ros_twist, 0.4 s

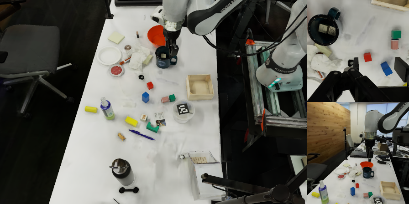R 515 4 286, 0 -7 -100, -35 93 -7, 60. Camera 520 697 1056, 5 -47 -88, -99 -11 1

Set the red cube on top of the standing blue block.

twist: {linear: {x: 0.053, y: 0.020, z: -0.135}, angular: {x: 0.04, y: 0.02, z: 0.15}}
gripper: {position: 0.060}
